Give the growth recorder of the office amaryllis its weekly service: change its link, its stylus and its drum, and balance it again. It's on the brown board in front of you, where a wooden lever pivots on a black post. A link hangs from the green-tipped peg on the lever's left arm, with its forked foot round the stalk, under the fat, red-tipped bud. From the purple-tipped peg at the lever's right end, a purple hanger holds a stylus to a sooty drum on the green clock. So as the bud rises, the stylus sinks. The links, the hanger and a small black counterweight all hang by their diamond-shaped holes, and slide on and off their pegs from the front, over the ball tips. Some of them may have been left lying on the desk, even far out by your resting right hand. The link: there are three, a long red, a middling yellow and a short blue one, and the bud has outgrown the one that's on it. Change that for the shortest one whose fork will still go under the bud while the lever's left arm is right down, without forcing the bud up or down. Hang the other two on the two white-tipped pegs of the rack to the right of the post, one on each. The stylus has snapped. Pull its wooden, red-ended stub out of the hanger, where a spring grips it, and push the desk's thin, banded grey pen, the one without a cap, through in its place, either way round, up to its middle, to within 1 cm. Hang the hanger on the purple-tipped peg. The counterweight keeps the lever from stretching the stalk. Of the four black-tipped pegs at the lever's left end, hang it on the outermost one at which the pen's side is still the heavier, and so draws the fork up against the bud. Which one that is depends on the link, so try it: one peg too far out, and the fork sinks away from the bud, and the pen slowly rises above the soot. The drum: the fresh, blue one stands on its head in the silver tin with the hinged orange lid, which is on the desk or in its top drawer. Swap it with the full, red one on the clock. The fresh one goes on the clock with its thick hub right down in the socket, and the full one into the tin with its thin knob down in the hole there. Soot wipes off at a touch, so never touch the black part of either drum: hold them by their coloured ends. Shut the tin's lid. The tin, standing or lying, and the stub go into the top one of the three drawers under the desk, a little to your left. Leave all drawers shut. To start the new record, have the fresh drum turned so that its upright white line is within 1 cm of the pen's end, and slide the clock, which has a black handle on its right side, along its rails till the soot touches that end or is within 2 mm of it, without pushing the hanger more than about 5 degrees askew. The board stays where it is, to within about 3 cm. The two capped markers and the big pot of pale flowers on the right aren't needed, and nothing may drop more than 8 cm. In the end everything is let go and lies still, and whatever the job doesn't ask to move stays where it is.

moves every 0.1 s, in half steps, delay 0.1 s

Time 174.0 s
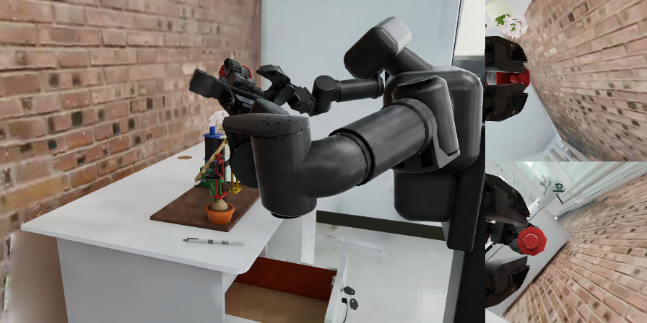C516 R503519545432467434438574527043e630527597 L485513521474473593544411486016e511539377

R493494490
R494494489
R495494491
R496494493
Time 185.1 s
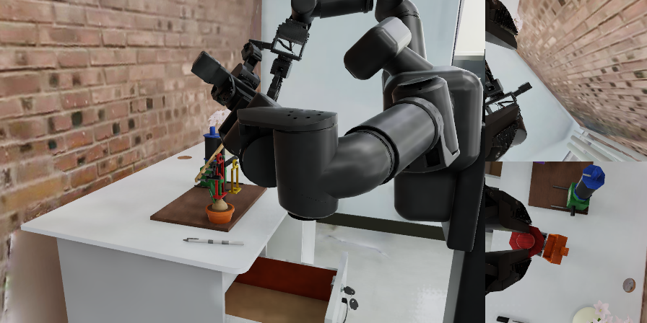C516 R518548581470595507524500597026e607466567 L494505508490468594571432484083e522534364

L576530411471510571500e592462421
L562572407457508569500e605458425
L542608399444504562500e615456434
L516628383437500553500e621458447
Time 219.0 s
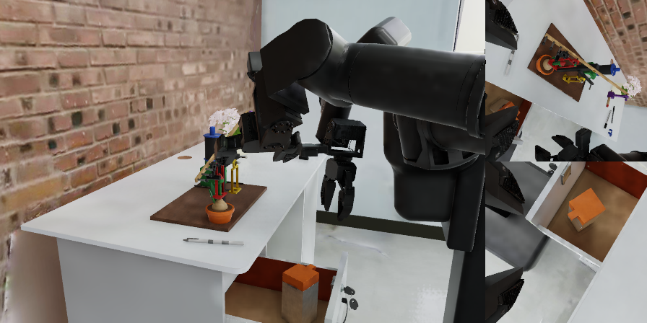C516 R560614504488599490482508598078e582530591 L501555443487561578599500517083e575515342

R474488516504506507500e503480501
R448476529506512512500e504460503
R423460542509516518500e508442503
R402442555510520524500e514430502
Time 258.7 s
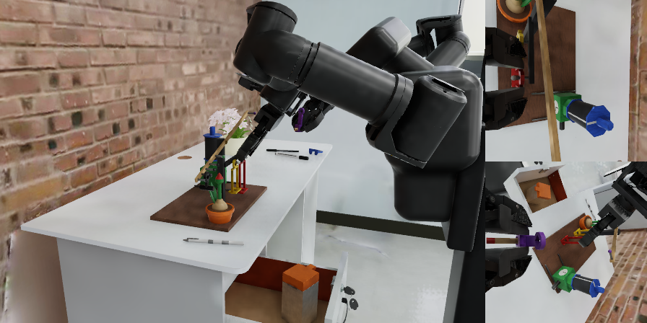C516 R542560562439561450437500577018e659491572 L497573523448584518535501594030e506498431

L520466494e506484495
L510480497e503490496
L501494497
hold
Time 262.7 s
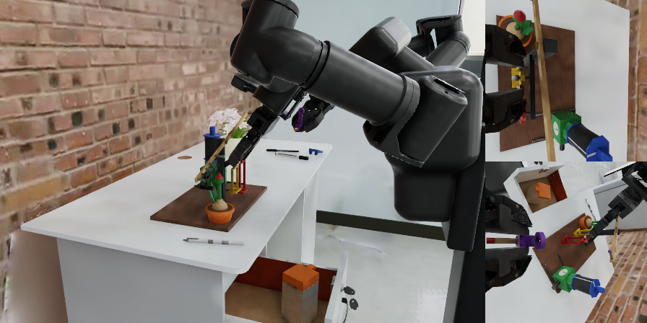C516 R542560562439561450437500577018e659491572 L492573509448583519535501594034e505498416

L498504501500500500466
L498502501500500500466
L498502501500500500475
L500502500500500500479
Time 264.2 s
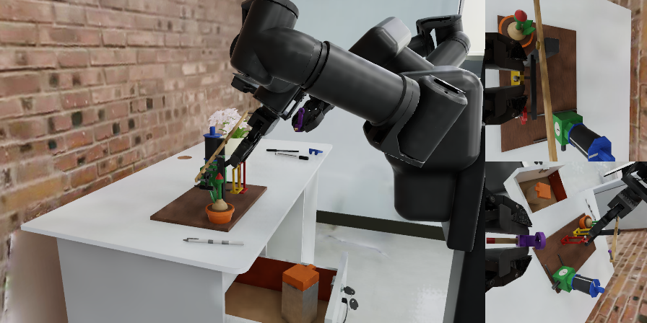C516 R542560562439561450437500577018e659491572 L493573509448584518535501594022e505498416

L510498497
L512498496
L513498495
L512500496
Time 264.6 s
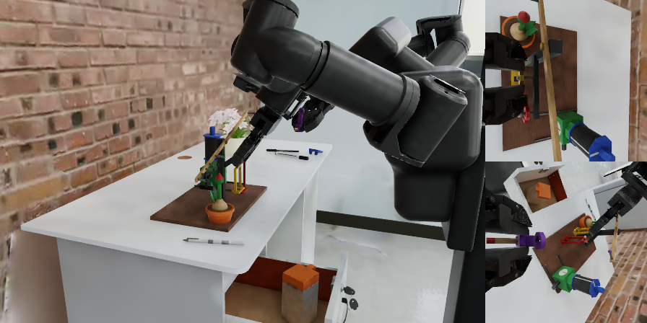C516 R542560562439561450437500577018e659491572 L494573508448583519535501594022e505497416

L510500497
L512500496e504488500
L512500496e505486502
L510500497
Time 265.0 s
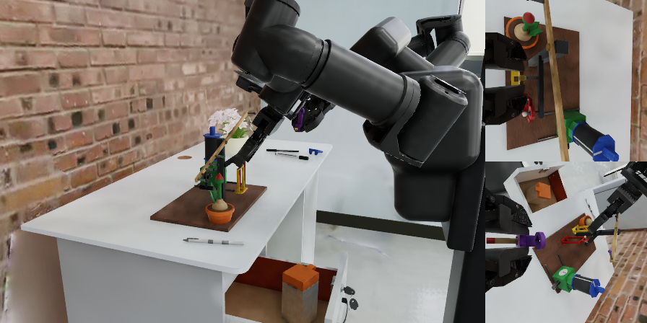C516 R542560562439561450437500577018e659491572 L496573508449584519535501594022e505497416

L507498496
L507498496
L507498496
L504498498
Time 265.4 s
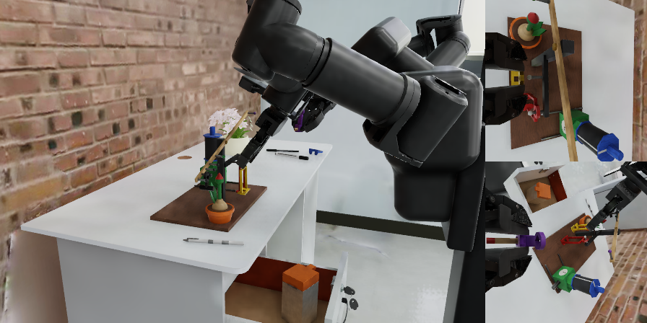C516 R542560562439561450437500577018e659491572 L498573507449584519535501594022e505496416

hold
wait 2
L504496487503500496490e499504476
L519494459507504483490e501514428
L533494438510508475490e505524392
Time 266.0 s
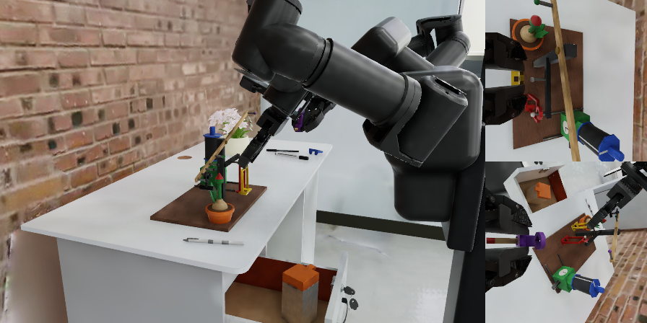C516 R542560562439561450437500577018e659491572 L500573503453586521537497593022e506497410

L530492449508506480490e508522410
L516496478504502491490e506512459
L504498495
L500502500
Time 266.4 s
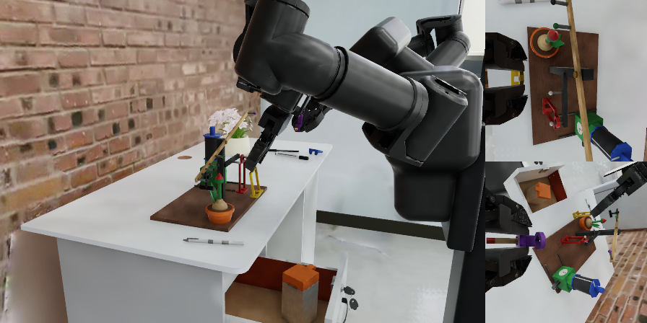C516 R542560562439561450437500577018e659491572 L504572497461589525538491592022e507499398

L500502500
L500500500
L467480472497498508490e510496472
L412440417492492524490e532490423
L399428401490488528490e538492413
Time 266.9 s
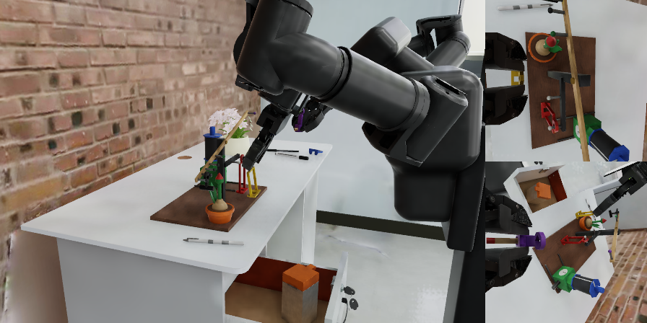C516 R542560562439561450437500577018e659491572 L496567489454586521538497593022e508499394

L444458448497492515490e522496455
L486490489
hold
hold
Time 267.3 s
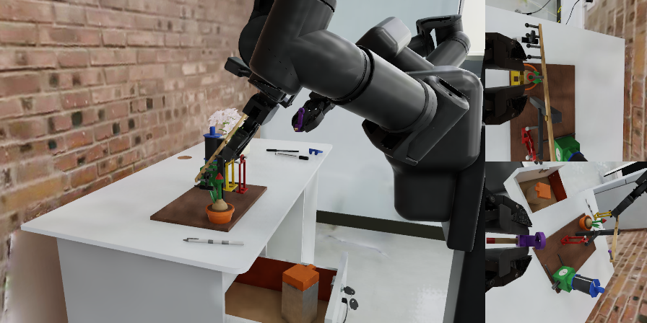C516 R542560562439561450437500577018e659491572 L489562482448583518534501594022e512498386

hold
L494500501
L489498501497500499490
L488498502496500500490
L490498503
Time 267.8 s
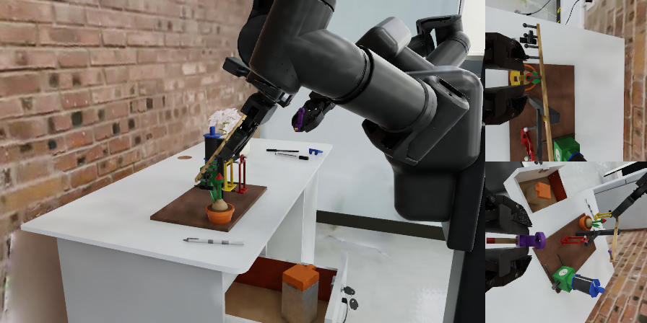C516 R542560562439561450437500577018e659491572 L488561483448584517535502594022e512497386

L492500502496498502490e505482509
L491500500e506480508
L490498503
L490500503
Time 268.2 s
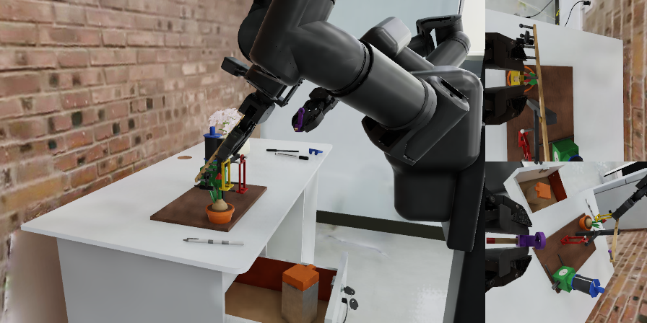C516 R542560562439561450437500577018e659491572 L486561483447583516534504594022e512495388

L492500502
L492500502
L491500505
L491502505
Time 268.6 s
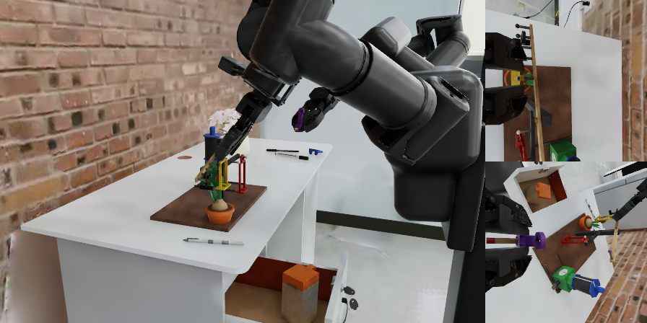C516 R542560562439561450437500577018e659491572 L485561484447583516534504594022e512495389

L492502502e504490503
L492502502e505488502
L492498502
L494500501
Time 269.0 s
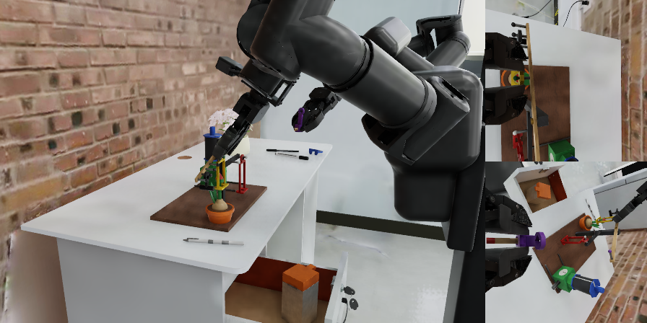C516 R542560562439561450437500577018e659491572 L483561484447583516534504594022e512494389

hold
hold
hold
L498502501501500497490
L497506504500500496490
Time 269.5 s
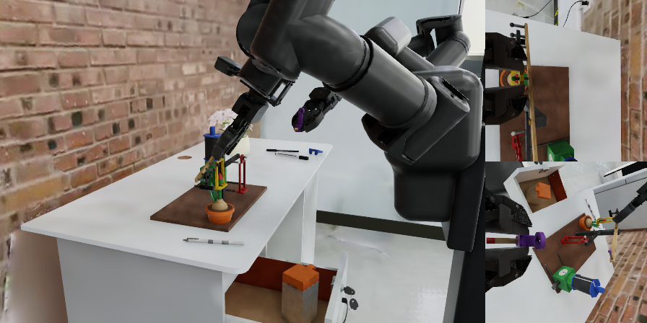C516 R542560562439561450437500577018e659491572 L483561484448584516534504594022e512494389

L496506502
L500504500499500498514
L500502500499500498510
L500502500500500500508
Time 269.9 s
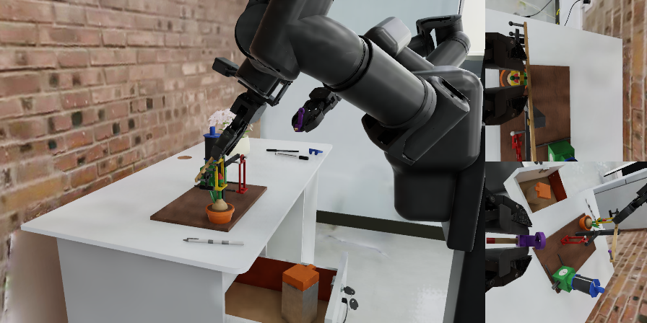C516 R542560562439561450437500577018e659491572 L482562484449584516534504594028e512494390

hold
hold
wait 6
L506490499e503496496
L516472496e509490491
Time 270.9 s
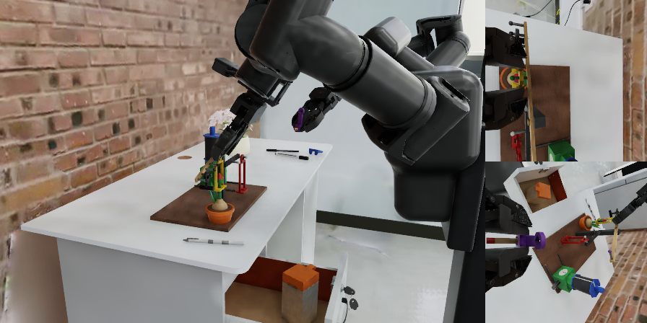C516 R542560562439561450437500577018e659491572 L483562484449585516534503594030e512493389

L518464495e511488490
L510476497e508492494
L504492498
hold
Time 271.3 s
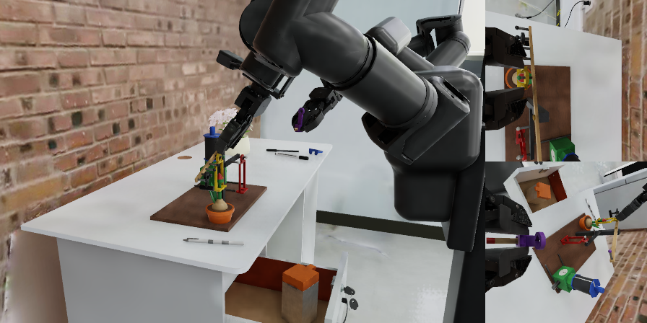C516 R542560562439561450437500577018e659491572 L485558484449584516534503594030e514492388

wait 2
L499498498502504499500e502502490
L501498497510512502500e510512468
L502500495518520504500e520526438
L516504487522528504500e531540416
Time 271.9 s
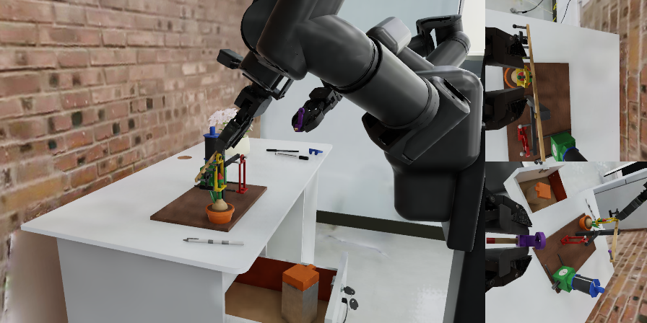C516 R542560562439561450437500577018e659491572 L486558484450582526543497590030e517496381

L533506485527536504500e544554403
L554508483527542504500e556568399
L576514481527544504500e565578403
L590516483526542502500e569586415
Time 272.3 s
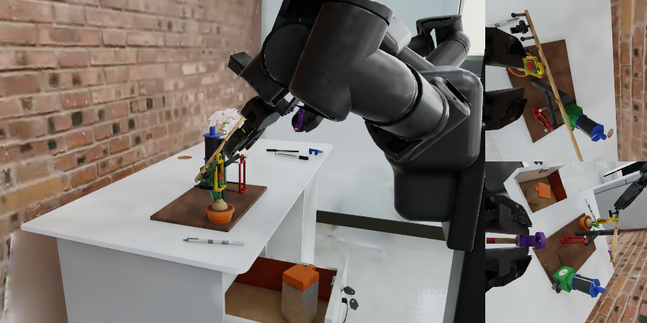C516 R542560562439561450437500577018e659491572 L497559481460572556568482571030e526508363

L596518486521540501500e566586432
L589516490519534502500e558578452
L572514492513526500500e548562466
L545510495506514499500e529536483
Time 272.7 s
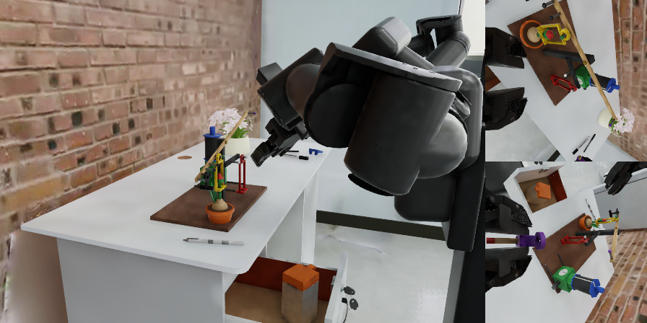C516 R542560562439561450437500577018e659491572 L515563479477563574584475548030e537522351

L514504497e512514494
hold
hold
hold
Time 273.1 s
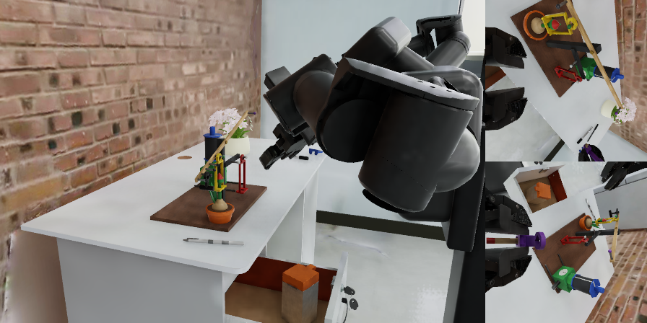C516 R542560562439561450437500577018e659491572 L517563479478563575585474547030e540526350

hold
L498500501502500499500e504504498
L491502500506498495500e511512494
L483504498511494490500e518524491
L473508496516490483500e526536489
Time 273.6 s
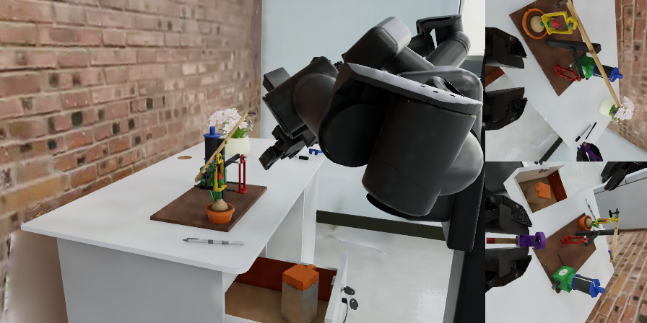C516 R542560562439561450437500577018e659491572 L516564479479560577583469546030e542529349

L466510495521488480500e532546488
L461514495524486476500e539556489
L463520494529486474500e542566494
L467522497533488472500e548574498
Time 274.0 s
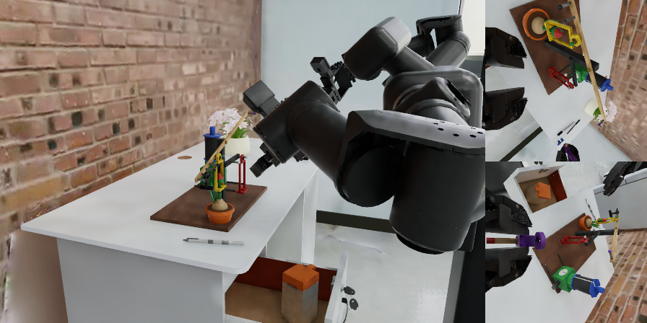C516 R542560562439561450437500577018e659491572 L510566478482549585573448545030e550540347

L473528500536488470500e549580504
L481532507538490469500e549586513
L494536514540494468500e549590522
L504534525542496472500e548588532
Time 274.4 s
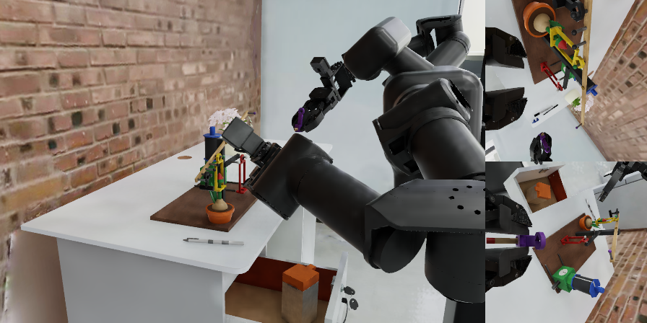C516 R542560562439561450437500577018e659491572 L506571480485527595557423530030e560557350

L516530535543498473500e544586538
L529526543541502474500e541582544
L537520550539504475500e535576550
L543510552536506479500e531568551
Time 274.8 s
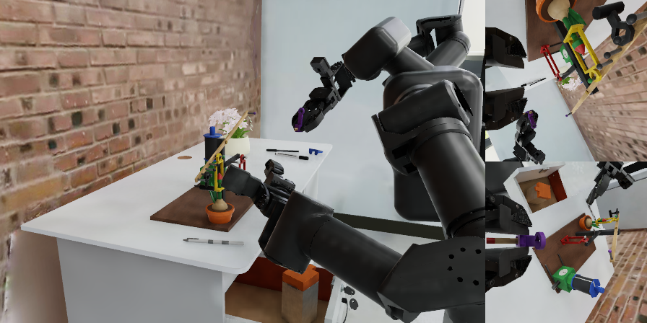C516 R542560562439561450437500577018e659491572 L512576488488499599542409504030e568573358

L547504552534508483500e527558552
L545500549529508487500e520548548
L540496542524506490500e516538539
L530494532516506492500e511526530
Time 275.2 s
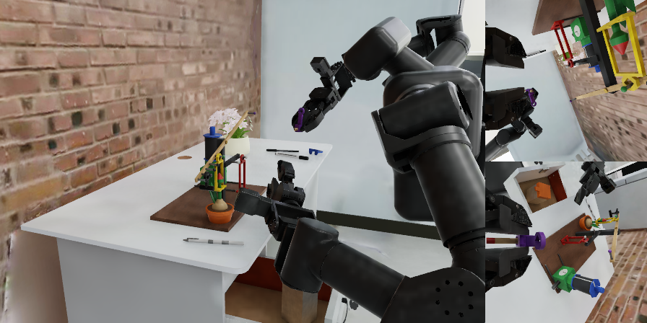C516 R542560562439561450437500577018e659491572 L521575498493478597533407482030e573583366

L519498519509504495500e505516518
L505500506e501506506
hold
L497504499
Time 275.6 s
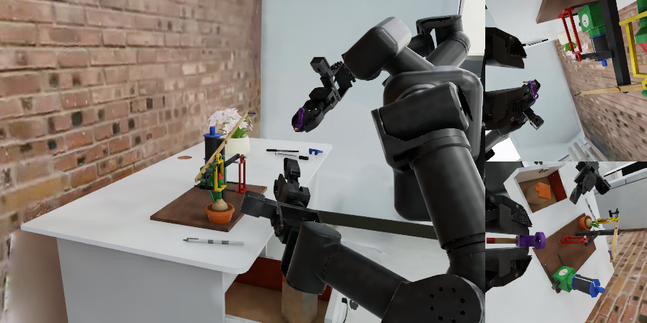C516 R542560562439561450437500577018e659491572 L524575500495475597531408477030e574586370

L497504499
L497504499
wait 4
R496502493498498501490e496502505
R485510472490494503490e483510520
R470518441480492506490e468520539
R460524415468490508490e456534554
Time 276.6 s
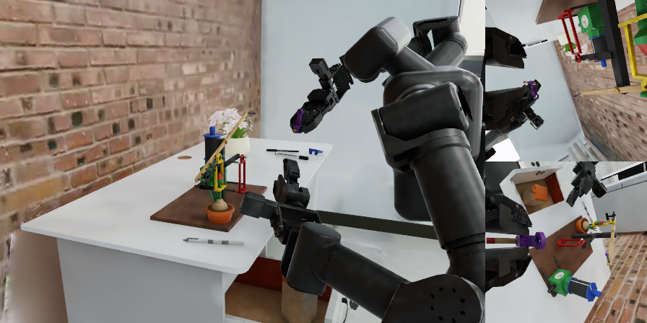C516 R538561556439556444434503575018e655495577 L524575500494475597531407478030e574586370

R456526390457490509490e444552565
R456522376446492510490e437570569
R460512370439496509490e434588563
R461502376433504505490e436604555
